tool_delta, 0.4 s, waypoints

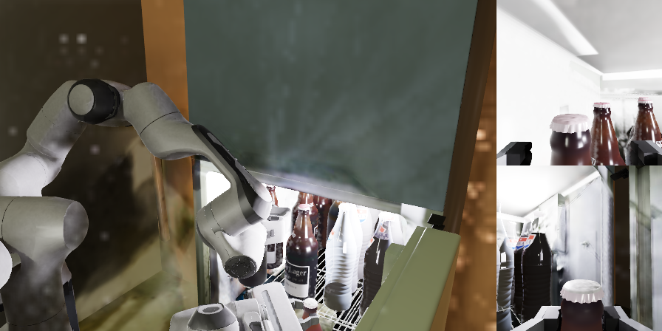R 129 551 703, 98 -4 18, 18 0 -98, 30. L 19 441 1017, 12 -9 99, 99 0 -12, 77. Camera 684, 0 31 95, 100 0 0

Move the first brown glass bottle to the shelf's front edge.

R500500500500500500470 L502495501499500500501
